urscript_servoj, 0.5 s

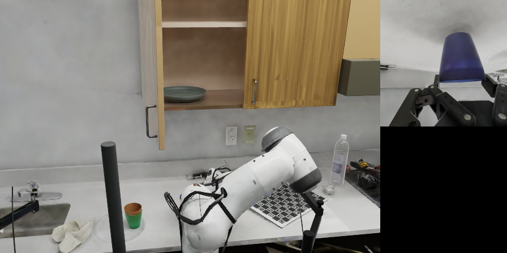R joints 76 -57 -125 -148 -52 196 -38, 508 -152 103, 76 33 -56, -39 92 1, 77. Camera -786 341 907, 88 -35 -32, -36 -93 0
servoj([1.3213, -0.9938, -2.1777, -2.5894, -0.9029, 3.4230, -0.6629])
rq_move(33)

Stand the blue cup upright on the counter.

servoj([1.3708, -1.0733, -2.2547, -2.5442, -0.9383, 3.4694, -0.7198])
rq_move(150)
